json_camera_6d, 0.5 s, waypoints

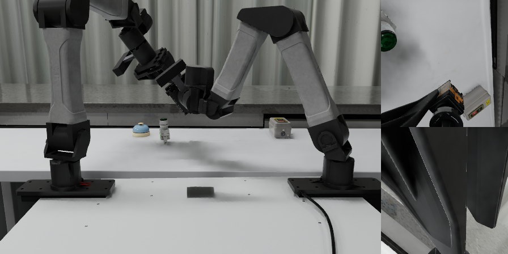R -5 -80 1119, -25 -27 93, 78 -62 3, 26. L -40 -147 1075, 53 69 50, 26 -69 68, 30. Camera 307, -1 -97 -23
{"right": {"position": [-0.005, -0.080, 1.119], "rotation": [-0.574, -0.734, -0.364, 0.781, -0.624, 0.025], "gripper": 0.026}, "left": {"position": [-0.040, -0.147, 1.075], "rotation": [-0.811, 0.228, 0.539, 0.257, -0.688, 0.678], "gripper": 0.030}}

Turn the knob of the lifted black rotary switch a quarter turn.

{"right": {"position": [-0.005, -0.080, 1.119], "rotation": [-0.574, -0.734, -0.364, 0.781, -0.624, 0.025], "gripper": 0.000}, "left": {"position": [-0.035, -0.127, 1.097], "rotation": [-0.833, 0.209, 0.513, 0.245, -0.692, 0.679], "gripper": 0.031}}
